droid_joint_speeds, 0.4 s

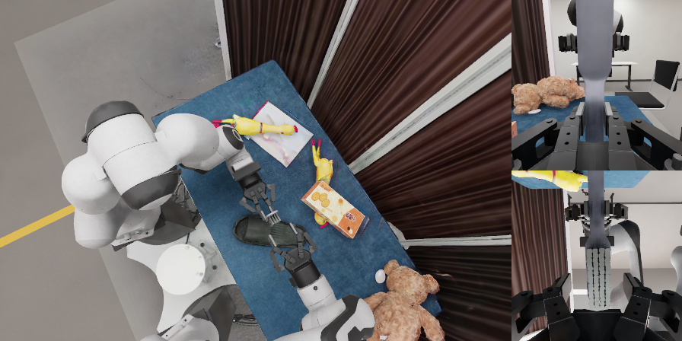R joints 24 9 -35 -144 82 80 -18, 407 -66 265, -2 100 0, -100 -2 0, 60. L joints -25 23 27 -143 -93 80 119, 406 8 179, 1 -100 0, -100 -1 -2, 21. Camera 308 -60 1162, 13 21 -97, 88 -47 1

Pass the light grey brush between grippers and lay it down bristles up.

[0.00, 0.01, 0.00, 0.00, 0.01, 0.00, -0.01, 0.29, 0.01, 0.00, -0.01, 0.00, 0.00, 0.00, 0.00, 1.00]
